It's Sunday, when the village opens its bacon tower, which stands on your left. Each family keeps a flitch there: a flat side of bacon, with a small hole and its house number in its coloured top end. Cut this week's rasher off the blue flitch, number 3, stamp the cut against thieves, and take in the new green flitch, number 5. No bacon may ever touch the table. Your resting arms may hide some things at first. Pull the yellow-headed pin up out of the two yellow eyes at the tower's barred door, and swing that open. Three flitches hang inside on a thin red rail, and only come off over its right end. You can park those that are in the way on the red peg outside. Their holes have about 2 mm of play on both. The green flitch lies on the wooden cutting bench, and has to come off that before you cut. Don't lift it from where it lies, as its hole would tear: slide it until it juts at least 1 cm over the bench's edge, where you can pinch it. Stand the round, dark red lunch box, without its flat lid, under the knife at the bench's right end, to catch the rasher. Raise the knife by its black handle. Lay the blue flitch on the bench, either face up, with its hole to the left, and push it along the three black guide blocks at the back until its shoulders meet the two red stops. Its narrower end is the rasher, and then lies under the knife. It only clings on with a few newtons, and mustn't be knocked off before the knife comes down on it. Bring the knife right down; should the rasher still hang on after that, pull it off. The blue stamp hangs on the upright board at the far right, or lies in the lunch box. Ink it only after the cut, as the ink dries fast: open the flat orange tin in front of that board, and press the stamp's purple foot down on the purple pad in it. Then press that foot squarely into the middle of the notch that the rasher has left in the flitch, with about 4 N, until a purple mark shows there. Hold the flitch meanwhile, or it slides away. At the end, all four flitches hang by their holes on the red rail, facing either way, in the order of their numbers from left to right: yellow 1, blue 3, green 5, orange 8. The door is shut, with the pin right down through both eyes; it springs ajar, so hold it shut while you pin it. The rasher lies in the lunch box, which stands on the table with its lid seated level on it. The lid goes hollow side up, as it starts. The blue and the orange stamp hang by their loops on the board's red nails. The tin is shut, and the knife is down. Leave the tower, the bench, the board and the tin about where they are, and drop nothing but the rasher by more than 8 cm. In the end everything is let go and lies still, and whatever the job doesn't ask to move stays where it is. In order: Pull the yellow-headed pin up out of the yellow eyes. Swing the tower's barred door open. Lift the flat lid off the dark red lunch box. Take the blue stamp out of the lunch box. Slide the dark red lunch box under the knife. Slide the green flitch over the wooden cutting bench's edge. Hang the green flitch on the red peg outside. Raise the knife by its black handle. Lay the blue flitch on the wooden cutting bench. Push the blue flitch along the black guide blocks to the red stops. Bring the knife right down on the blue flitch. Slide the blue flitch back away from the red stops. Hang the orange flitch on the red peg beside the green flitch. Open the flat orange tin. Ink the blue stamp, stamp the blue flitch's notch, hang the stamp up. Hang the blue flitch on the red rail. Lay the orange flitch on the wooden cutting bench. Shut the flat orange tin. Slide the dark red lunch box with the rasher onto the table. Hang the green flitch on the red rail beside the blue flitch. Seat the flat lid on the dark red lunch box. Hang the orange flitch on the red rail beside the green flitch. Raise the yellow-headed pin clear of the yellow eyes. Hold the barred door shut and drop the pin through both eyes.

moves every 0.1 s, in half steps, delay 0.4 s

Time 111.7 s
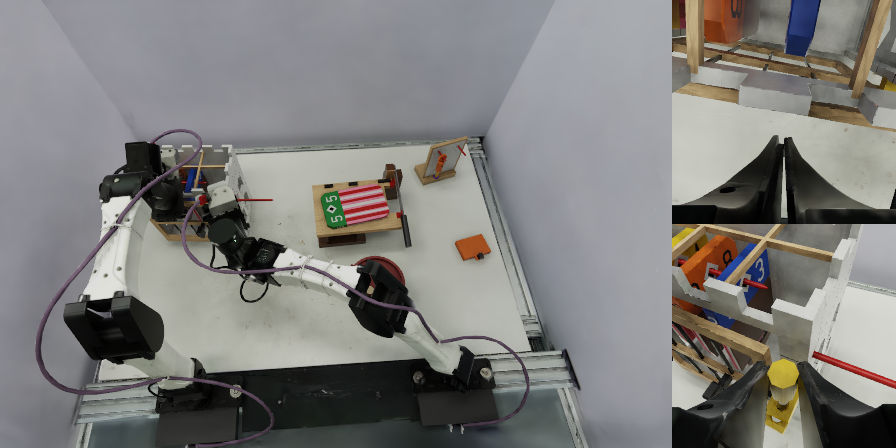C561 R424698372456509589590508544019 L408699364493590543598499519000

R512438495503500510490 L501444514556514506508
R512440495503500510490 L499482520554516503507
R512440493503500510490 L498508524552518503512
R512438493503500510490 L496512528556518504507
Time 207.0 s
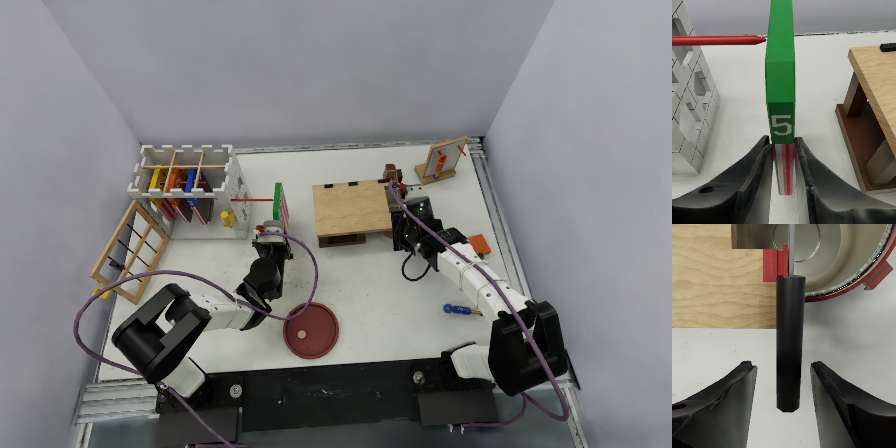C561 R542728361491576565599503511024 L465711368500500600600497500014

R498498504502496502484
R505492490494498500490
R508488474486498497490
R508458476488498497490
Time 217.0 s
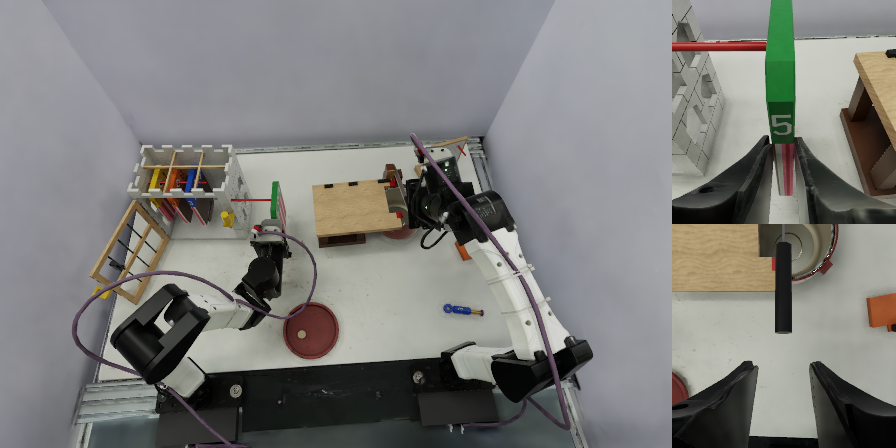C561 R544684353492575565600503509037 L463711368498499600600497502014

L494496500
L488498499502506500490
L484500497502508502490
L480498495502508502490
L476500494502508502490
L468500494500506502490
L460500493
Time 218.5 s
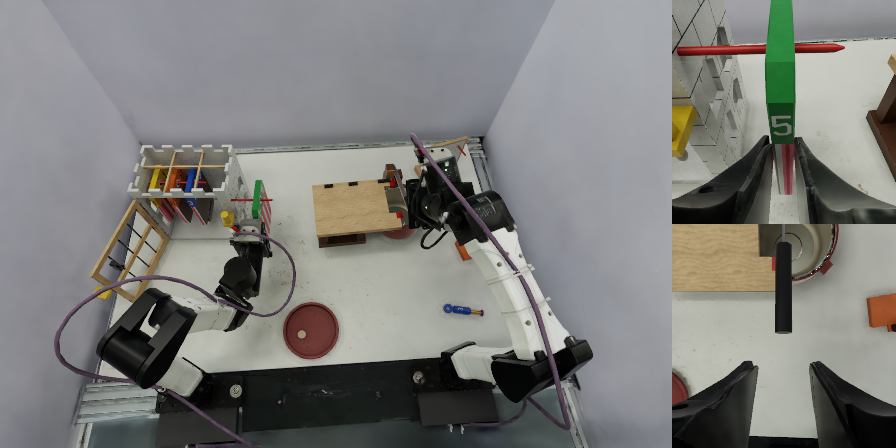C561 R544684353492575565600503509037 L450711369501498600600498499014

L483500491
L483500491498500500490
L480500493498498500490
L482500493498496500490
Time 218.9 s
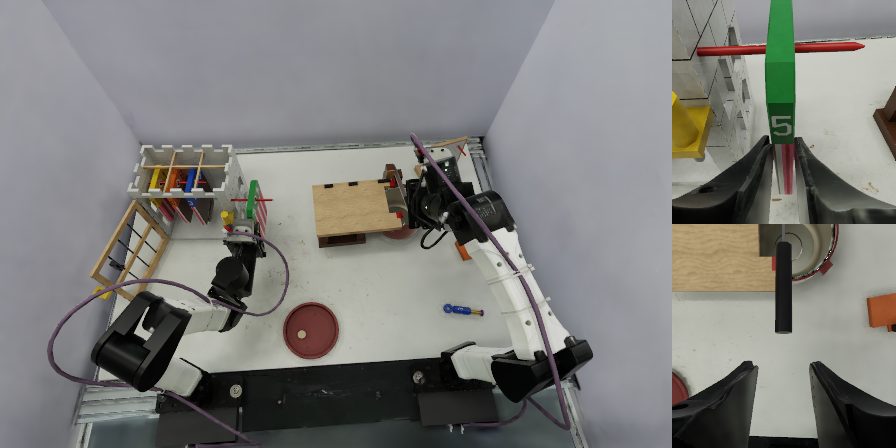C561 R544684353492575565600503509037 L447711369503498600600498497014

L487500491
L489500491
L489500491
L493500492
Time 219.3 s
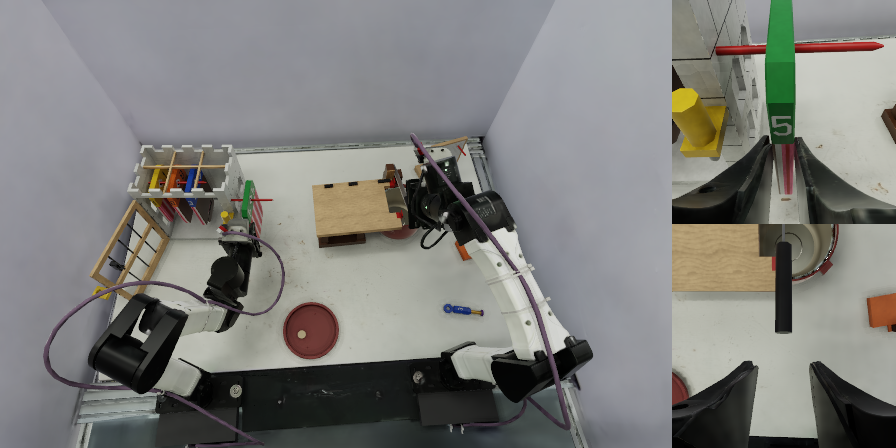C561 R544684353492575565600503509037 L445711369502498600600498498014

L495500492
L496500494
L500500496
hold
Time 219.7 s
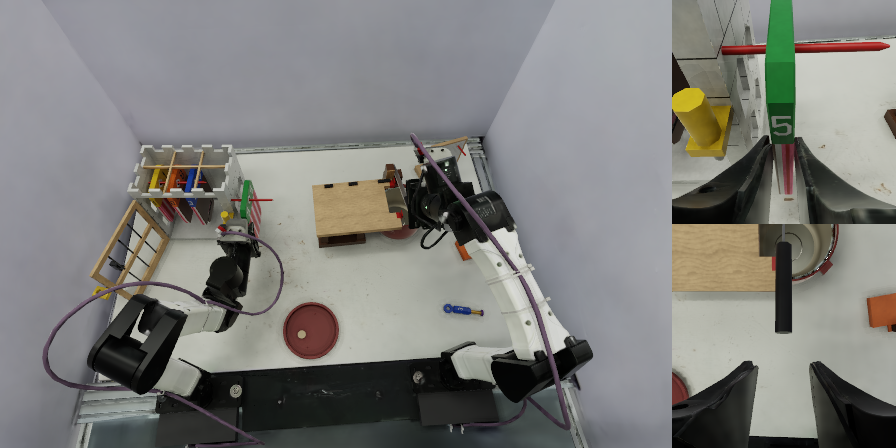C561 R544684353492575565600503509037 L444711369501498600600498499014

hold
hold
hold
L500500498500500500514
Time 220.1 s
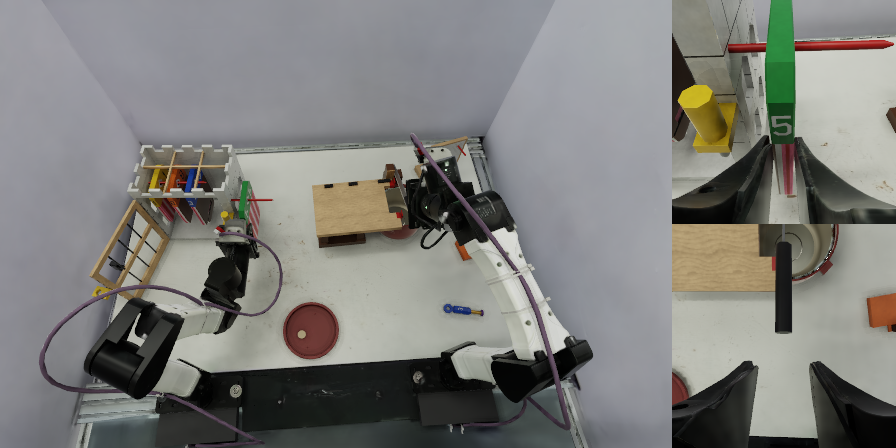C561 R544684353492575565600503509037 L443711368500498600600499500014

hold
L500500498500500500514
L500508500
L500514500
L500516500
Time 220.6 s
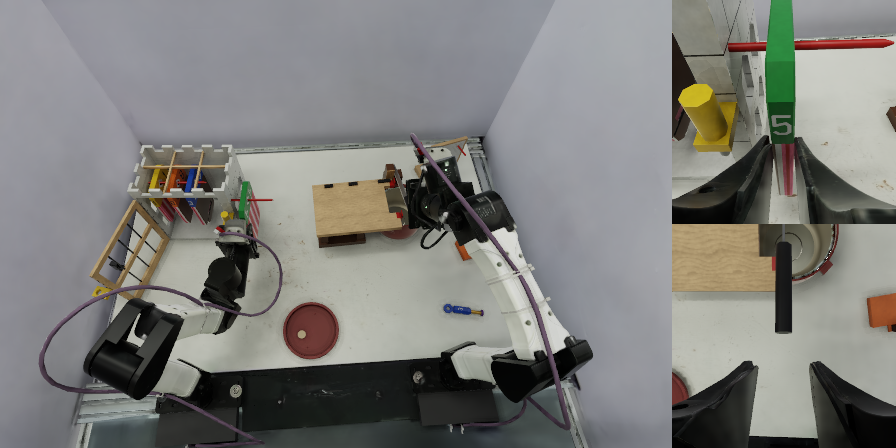C561 R544684353492575565600503509037 L443710368500497600600498499026

L502516500
L497516490494498502500
L493518480494496502500
L489524453490496503500
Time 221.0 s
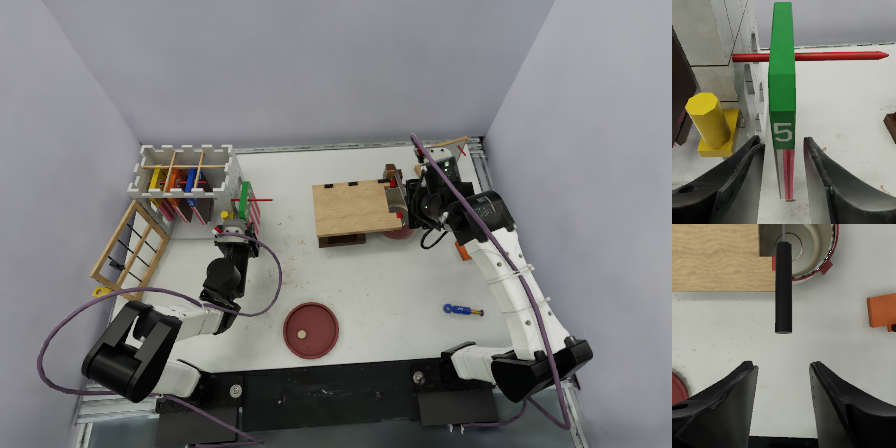C561 R544684353492575565600503509037 L443709368500496600600498500028

L486522431490496505500
L489520419486506505500
L489524419482516507500
L478508442488522503500
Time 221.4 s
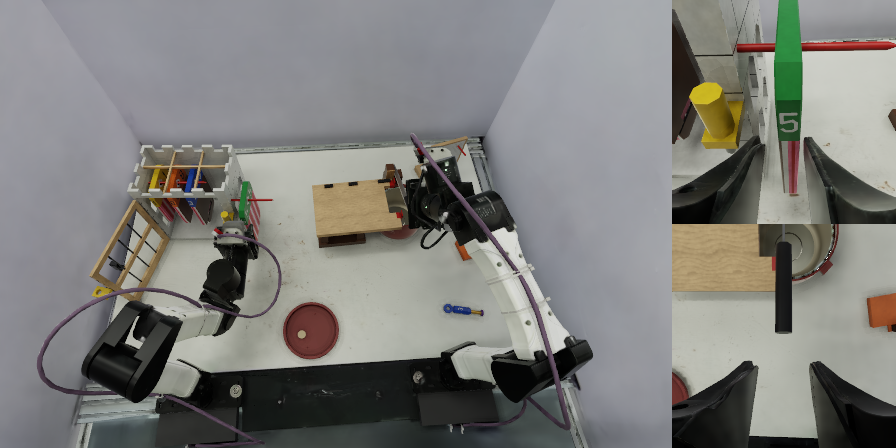C561 R544684353492575565600503509037 L442712366498499600600499502028

L472496462492528501500
L450478497504522500500
L443466516512522499500
L446484531508518501507
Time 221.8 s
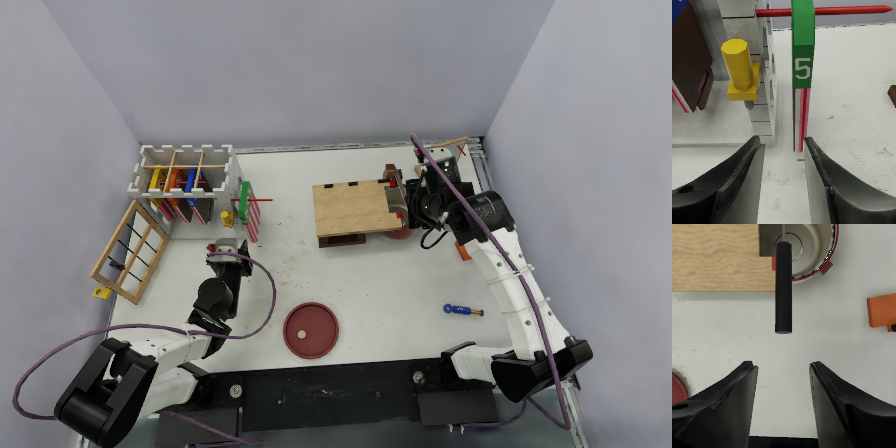C561 R544684353492575565600503509037 L439709354502499600600499498028

L451490539506514502507
L459484545510512503505
L480468537512512503500
L479458547518510501507
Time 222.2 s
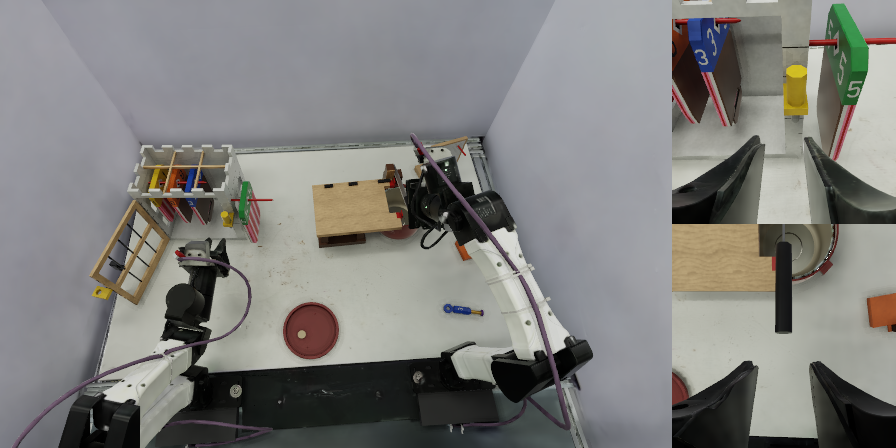C561 R544684353492575565600503509037 L424704355501494600600498499030

L474464554516508503507
L462484564510502503505
L460500568504500500500
L466498566504500500500
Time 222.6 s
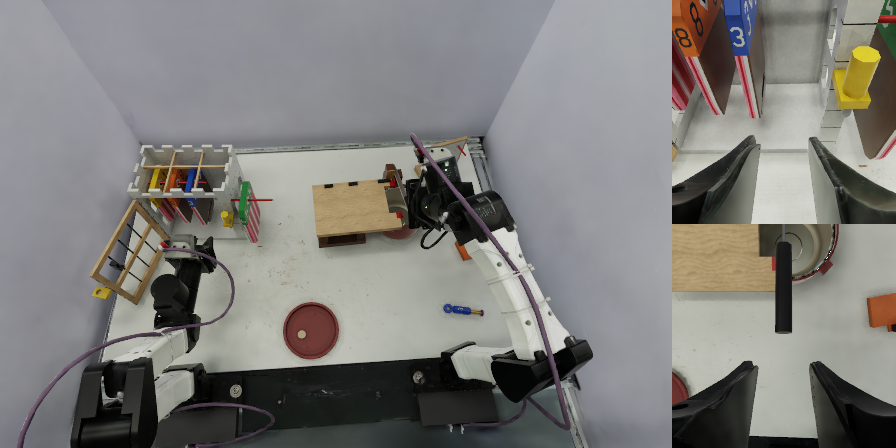C561 R544684353492575565600503509037 L417708359502497600600498498036

L470496564504498500500
L480494563
L490486559506502500500
L495478554506502500500
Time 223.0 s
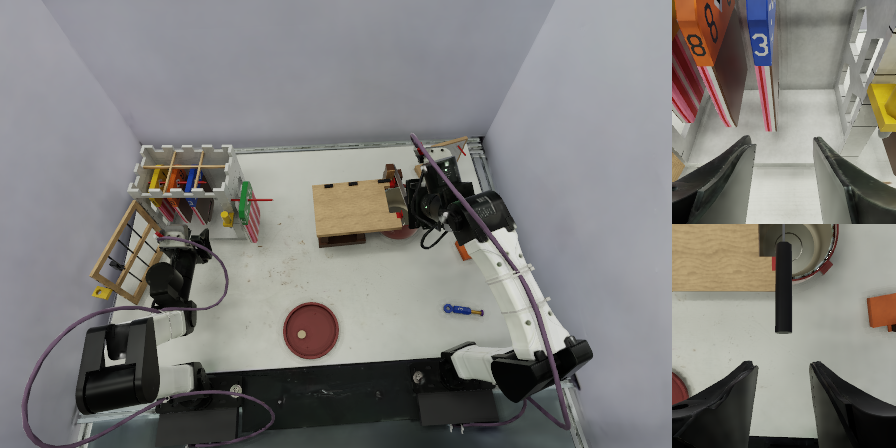C561 R544684353492575565600503509037 L410713368499501600600497501041

L499476548506502500500
L501480540506504500500
L502490536
L500496532
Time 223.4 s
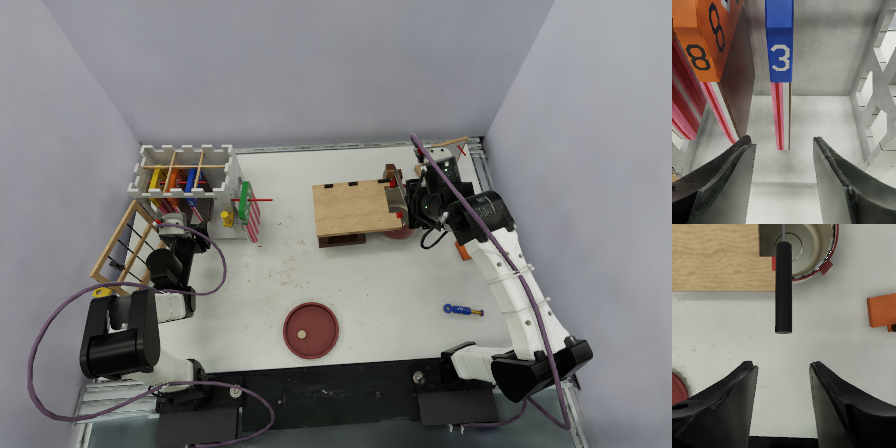C561 R544684353492575565600503509037 L407715376498503600600497502041

L502492528
L502486528
L504486528
L506486528
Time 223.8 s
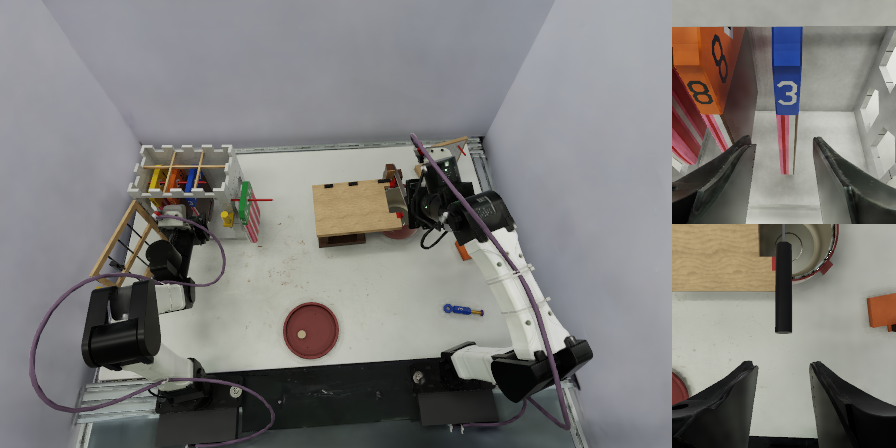C561 R544684353492575565600503509037 L406714380498501600600497502041

L506492524
L507496518
L505500514
L505500512
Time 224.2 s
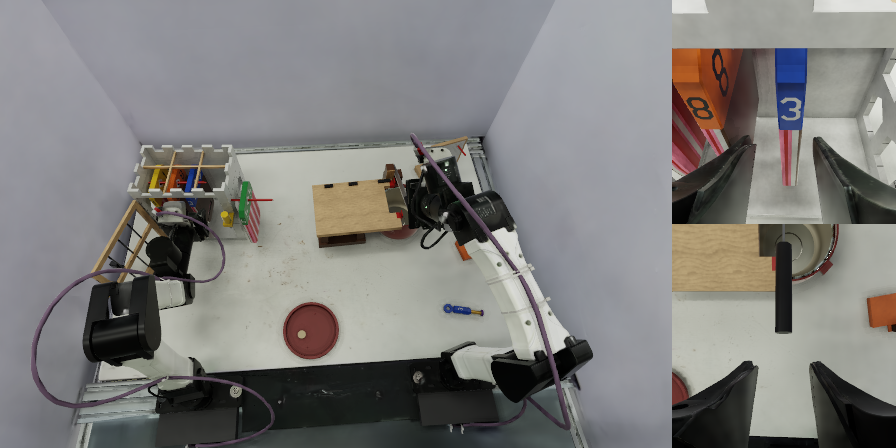C561 R544684353492575565600503509037 L406713382498500600600497502041

L505498512
L505498512
L503498512
L502500506
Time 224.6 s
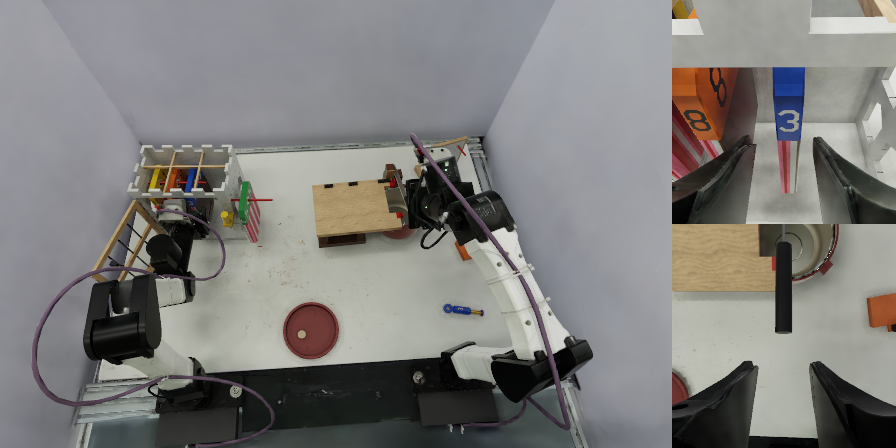C561 R544684353492575565600503509037 L406713383499499600600497501041

L502502502
hold
hold
hold
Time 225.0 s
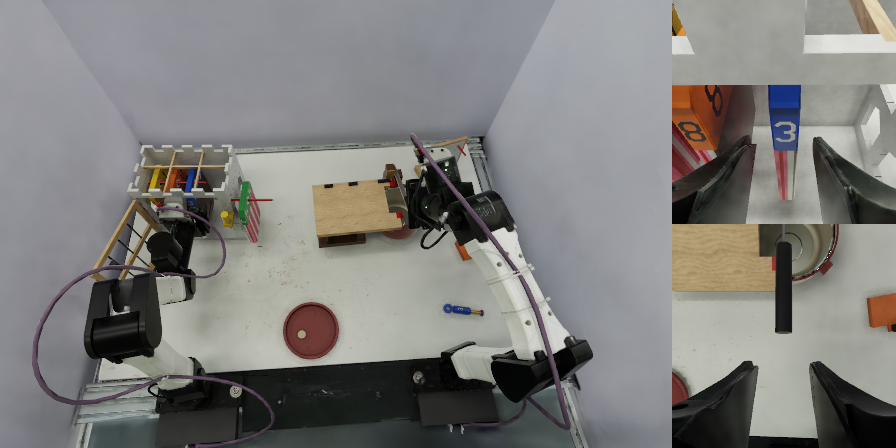C561 R544684353492575565600503509037 L407712385499499600600497501041

hold
hold
L498498500502500500460
L500498500502500500460
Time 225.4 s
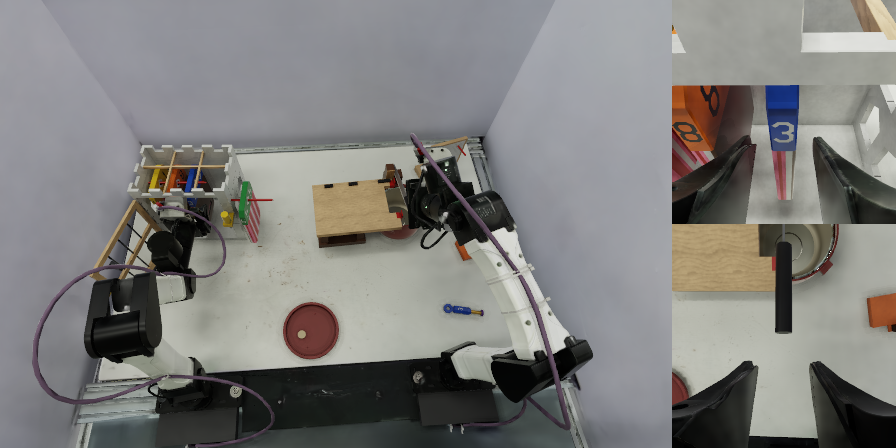C561 R544684353492575565600503509037 L407713385500500600600497500041

L500498500502500500474
L498498500502500502487
L498498500502500502487
L498498500502500500487
L500500500
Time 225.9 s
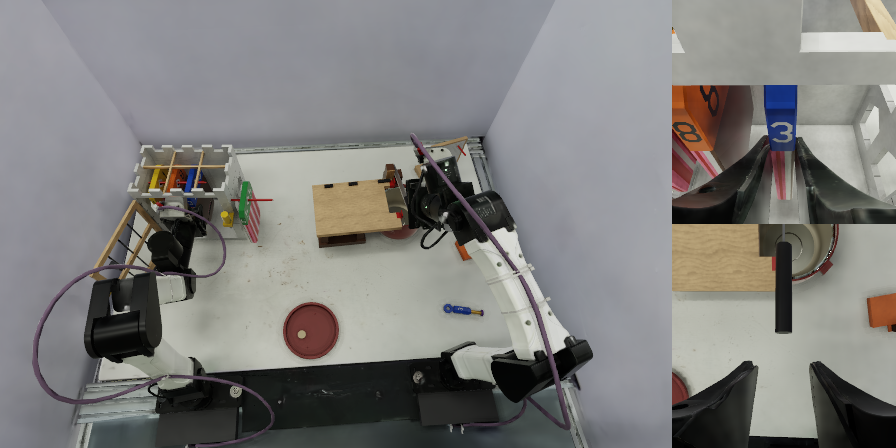C561 R544684353492575565600503509037 L407713385500500600600497500014

L500504498498500500490
L504502498
L508500497496498500490
L516498497498496500490
L522494497
L534494496
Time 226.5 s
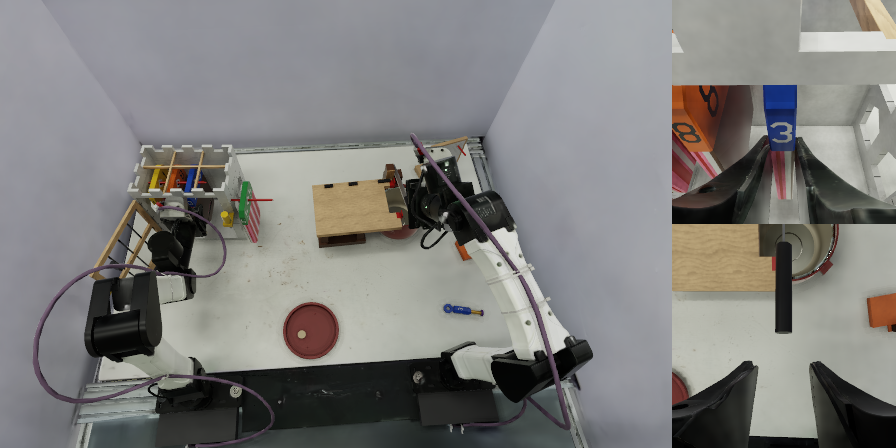C561 R544684353492575565600503509037 L407713385500500600600497500014

L542496495
L540496495
L541496493498508500490
L535496492498512500490
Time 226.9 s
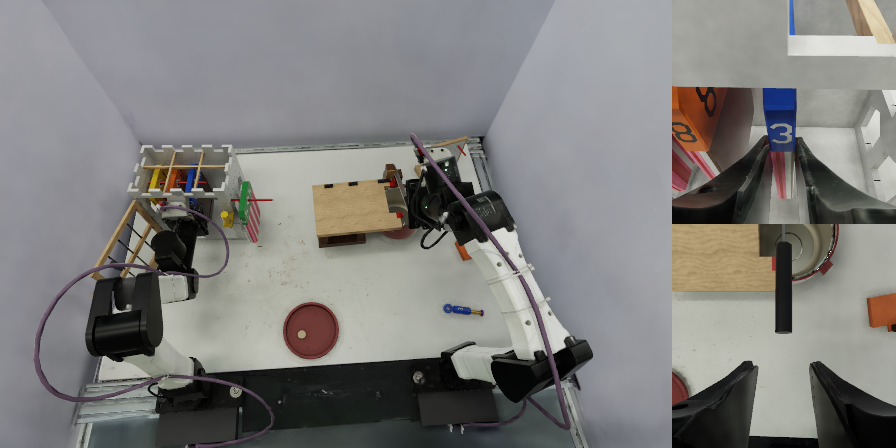C561 R544684353492575565600503509037 L408713385496500600600497504014

L539496490498514502490
L545496491498518502490
L551496491498520502490
L555496491498522500490
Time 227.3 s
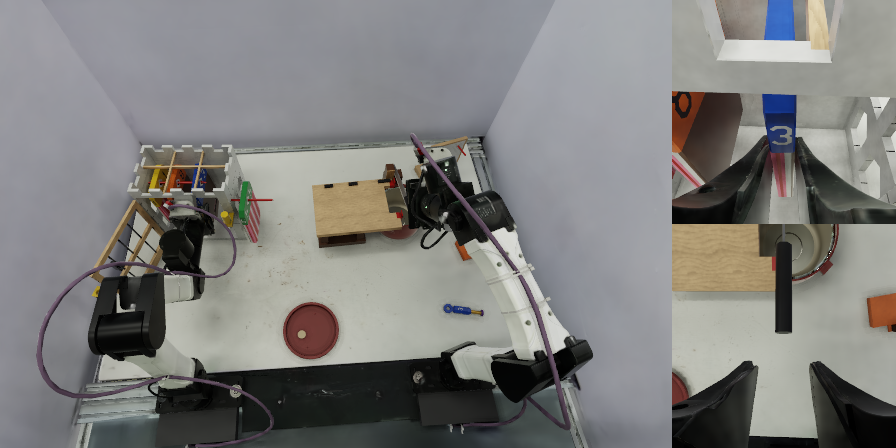C561 R544684353492575565600503509037 L411713386495500600600497505014

L561496490498526500490
L561496490498526502490
L547496491498520502490
L531496490498514502490
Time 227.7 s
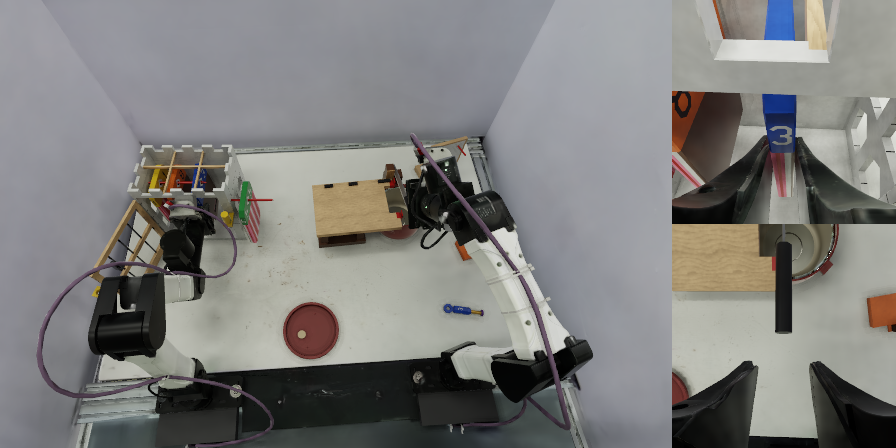C561 R544684353492575565600503509037 L412713386495500600600497505014

L529496490498514500490
L527496490498514500490
L527494490500514502490
L525494492500512502490
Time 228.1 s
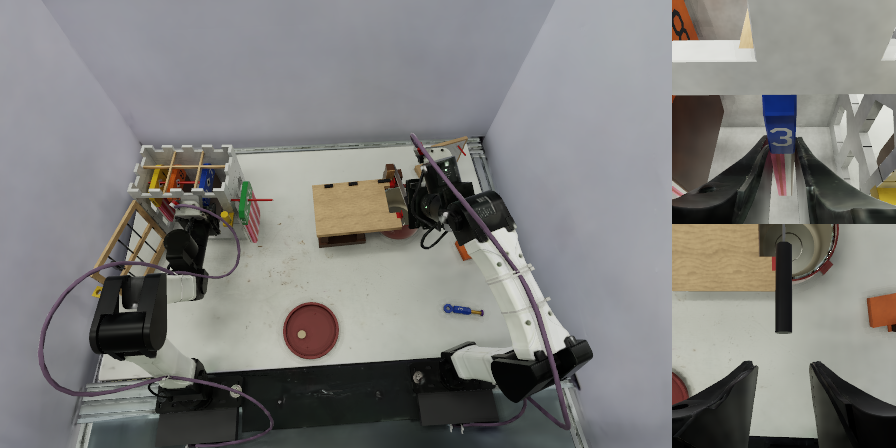C561 R544684353492575565600503509037 L416713386500500600600497500014

L510488493
L496478498508498501490
L490474501510496501490
L490480503508496501490
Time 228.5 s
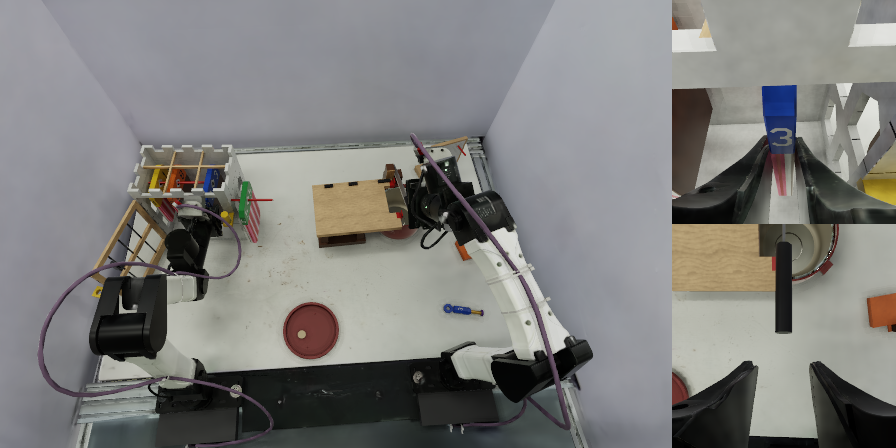C561 R544684353492575565600503509037 L420715384507504600600496493014

L490484503506496500490
L492486503506496500490
L494486504506496500490
L496488504
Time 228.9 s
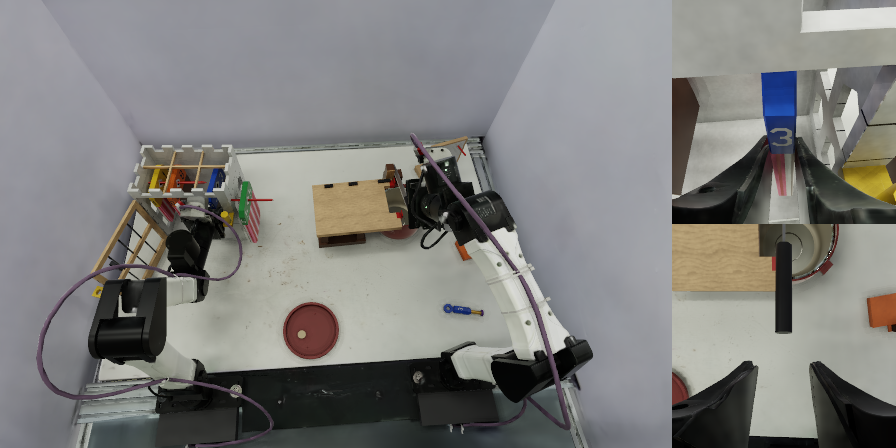C561 R544684353492575565600503509037 L421714384509504600600496492014

L496492502
L496496502
L496500502
hold
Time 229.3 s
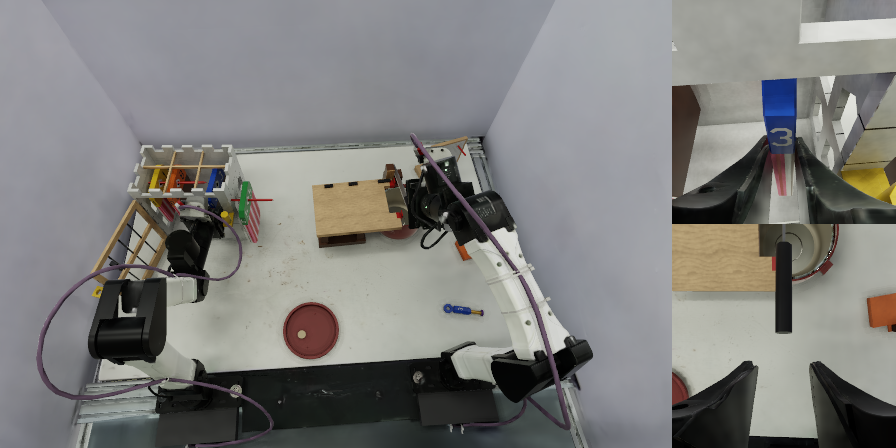C561 R544684353492575565600503509037 L421713384508502600600496492014

hold
hold
hold
hold
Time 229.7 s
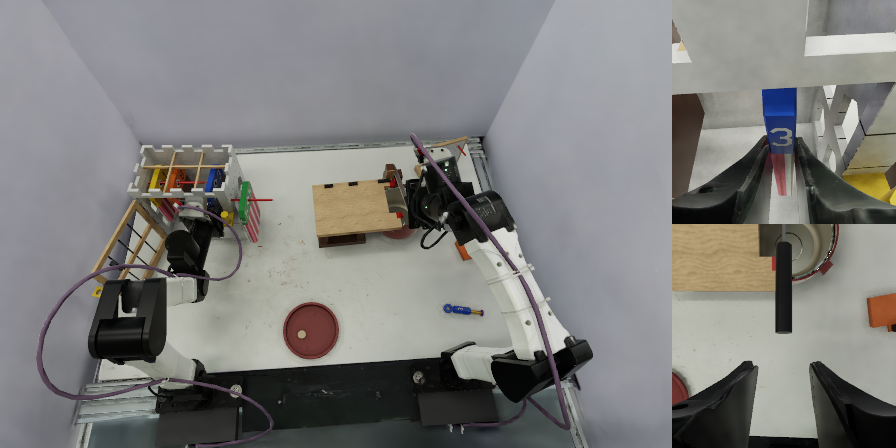C561 R544684353492575565600503509037 L420712384507501600600497493014

L515514491494516504490
L529526480486532505490
L512518467488530505490
L487510453492520503490
L478520434488512501490
L485536423482508501490
L497548420474508500490
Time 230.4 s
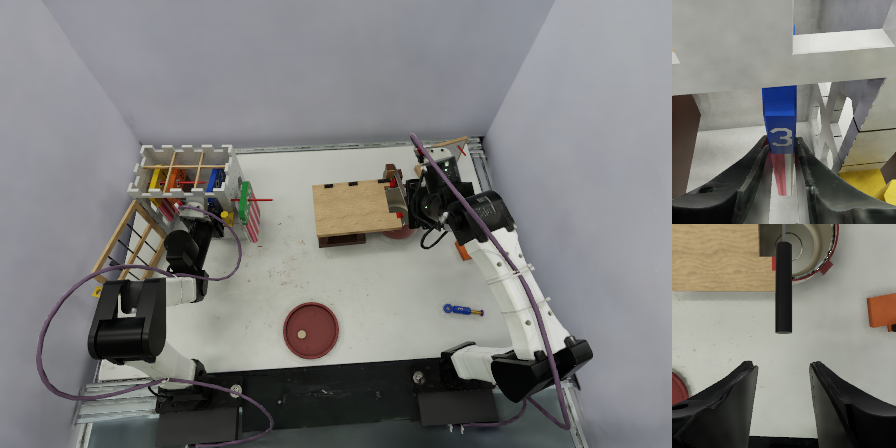C561 R544684353492575565600503509037 L422712383514502599599498486014

L503556420468508498490
L501552424466508498490
L499552426464508498490
L501552424464508498490
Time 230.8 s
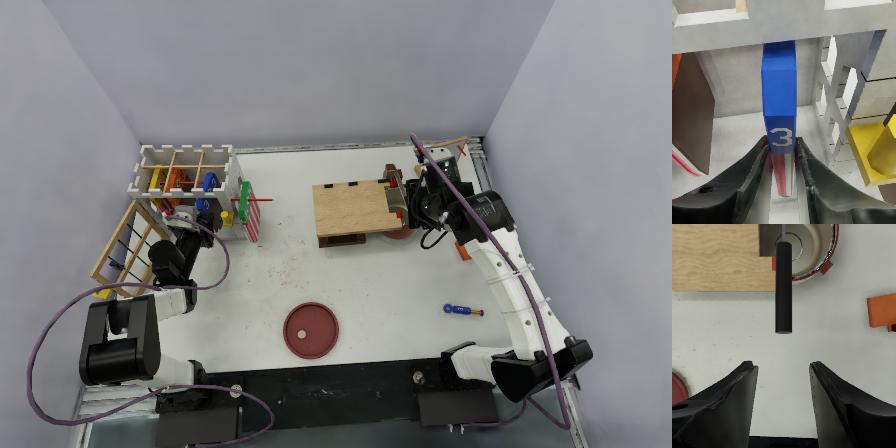C561 R544684353492575565600503509037 L417711373515503599599499485014

L503554422462508498490
L505558420460508495490
L505560420460508495490
L508566414456510493490
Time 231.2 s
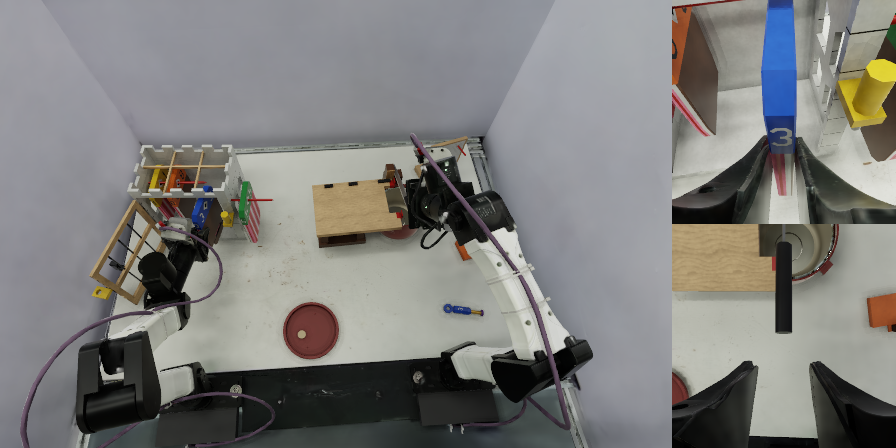C561 R544684353492575565600503509037 L415710364515510598599500485014

L512574409452510493490
L514568405450512491490
L516558403452512491490
L514538407457512489490
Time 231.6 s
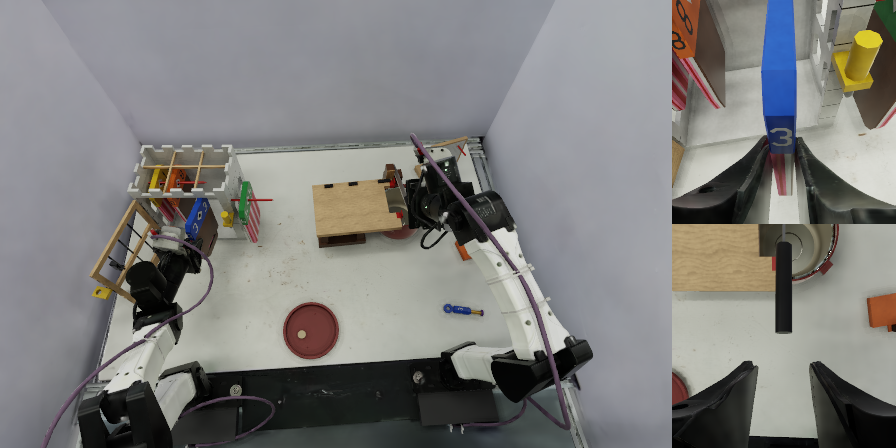C561 R544684353492575565600503509037 L414709354515516598599501485014

L513514415465510488490
L514488433475498478490
L517476447482486467490
L537480460487480455490
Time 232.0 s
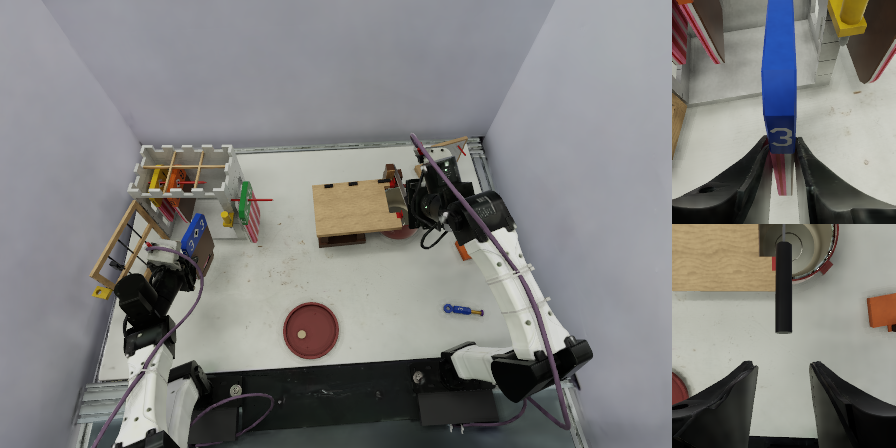C561 R544684353492575565600503510037 L412712342514529595599500485014

L546486471489474447490
L555492480493474445490
L561496484496474444490
L557500492495474446490
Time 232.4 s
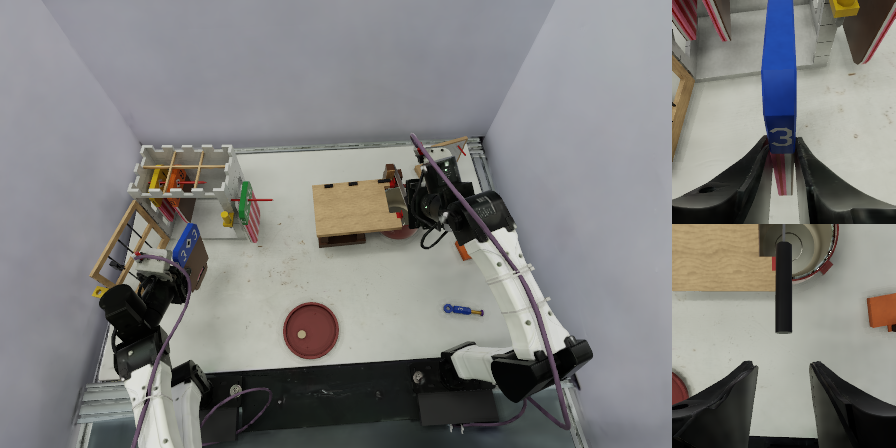C561 R544684353492575565600503510037 L412704334510529595599495491014

L552508495495474446490
L550516501495476448490
L548516507495476450490
L547506515499476452490
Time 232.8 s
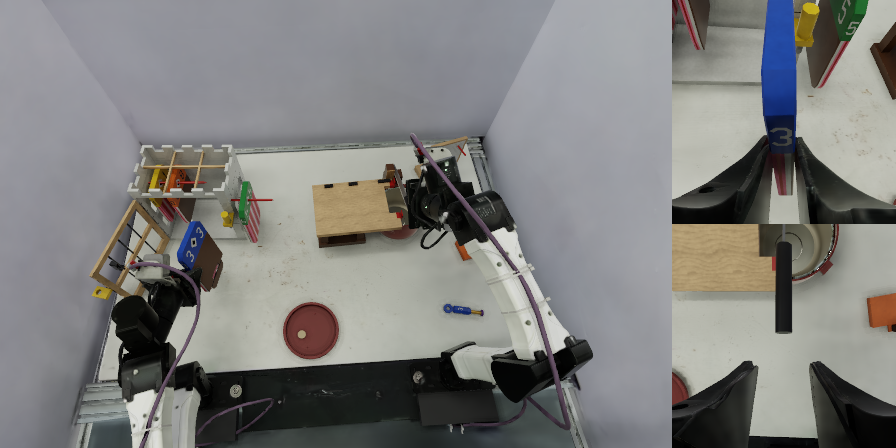C561 R544684353492575565600503510037 L424696332512518598597475493014

L547494521503478452490
L548492527505478450490
L550494529505478448490
L558492530505478446490
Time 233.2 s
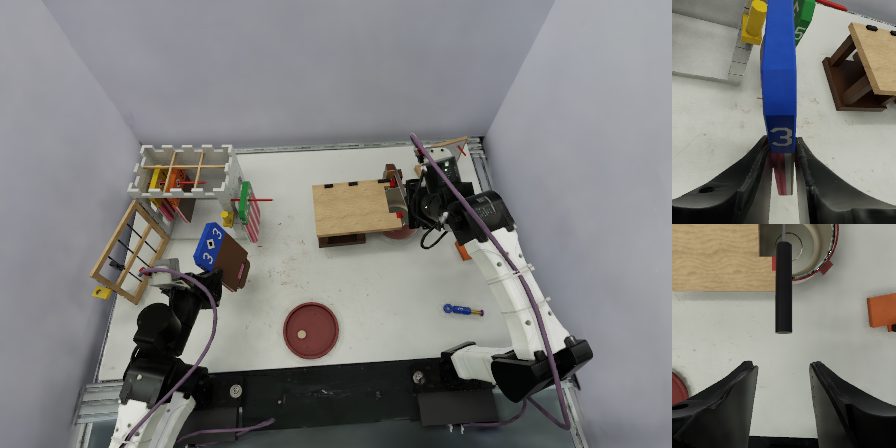C561 R544684353492575565600503510037 L437696330515515598589455494014

L562486530506478442490
L566484532508478438490
L570484533508478434490
L543488525507482448490
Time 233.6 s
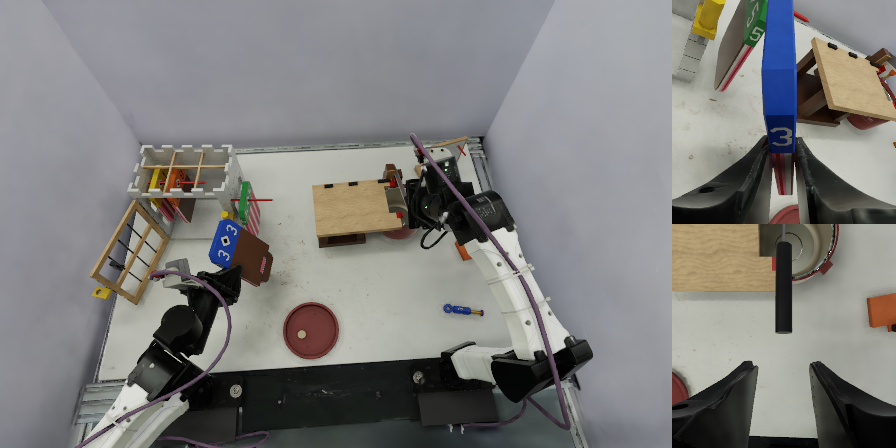C561 R544684353492575565600503510037 L447694333515509598578437494014

L547490521505484448490
L551492519505484448490
L547494517503486456490
L565510518501490460490
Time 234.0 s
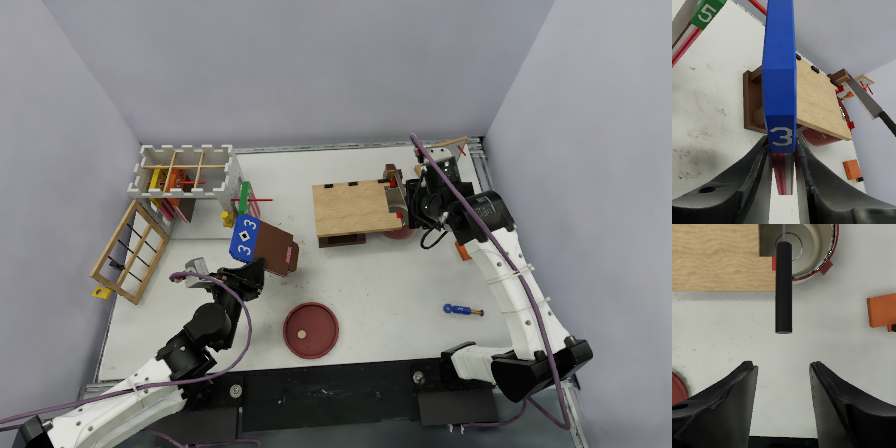C561 R544684353492575565600503510037 L460693337511505599561421497014

L567506522501490458490
L561486520505490456490
L571488523503492456490
L573492525503490456490
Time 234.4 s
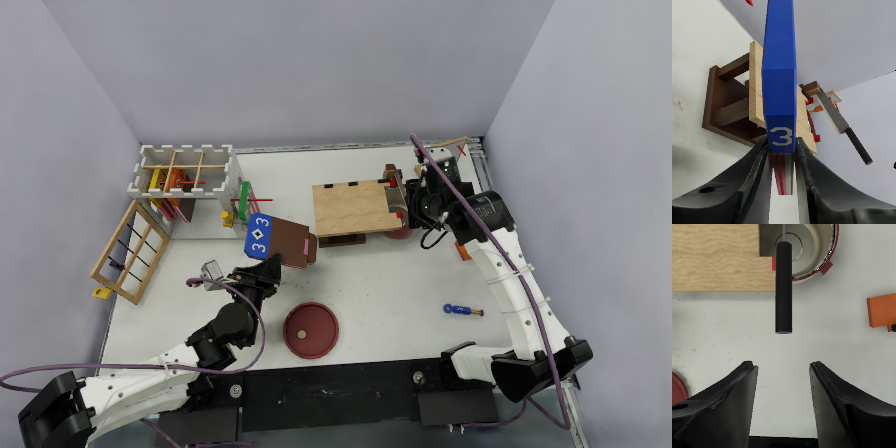C561 R544684353492575565600503510037 L467695339507503600548412499014

L573498525502490462490
L580514527500492466490
L578520527500490468490
L582522531500490466490
